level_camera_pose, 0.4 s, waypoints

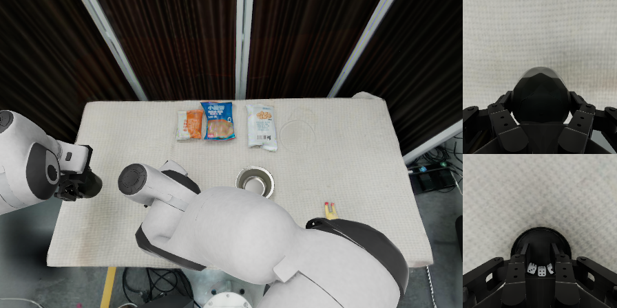R -172 852 217, 10 99 12, 77 0 -63, 27. L -423 737 238, -1 100 -1, -1 -1 -100, 68. Camera 882, 1 91 41, 100 -1 0
R457713304510599512577500437027 L394684310499600499499499400068

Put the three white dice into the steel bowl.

R458714304510599512577500437027 L394684310499600499499499400028
